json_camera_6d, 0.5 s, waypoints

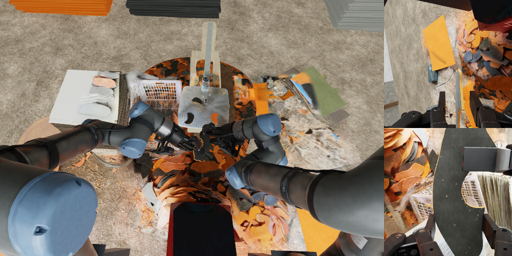R 63 40 910, -64 18 75, -72 -50 -49, 58. L 30 97 876, 71 53 46, -63 18 76, 31. Camera 897, 0 -46 -89
{"right": {"position": [0.063, 0.040, 0.910], "rotation": [-0.286, 0.849, -0.445, -0.717, -0.497, -0.489], "gripper": 0.058}, "left": {"position": [0.030, 0.097, 0.876], "rotation": [-0.318, 0.832, -0.454, -0.625, 0.176, 0.760], "gripper": 0.031}}

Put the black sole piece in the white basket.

{"right": {"position": [0.063, 0.040, 0.910], "rotation": [-0.285, 0.848, -0.446, -0.717, -0.498, -0.488], "gripper": 0.047}, "left": {"position": [0.030, 0.097, 0.877], "rotation": [-0.324, 0.833, -0.449, -0.616, 0.174, 0.768], "gripper": 0.000}}
